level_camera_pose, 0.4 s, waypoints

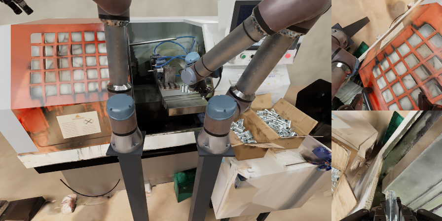R 249 485 930, 38 86 34, -73 5 69, 18. L -523 19 692, 27 87 41, -84 0 55, 88. Camera 732, 0 55 84, 100 0 0
R562621483538586534427505569018 L369505423527587541416500555088

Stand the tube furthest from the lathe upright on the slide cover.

R560632495565555553437500577000
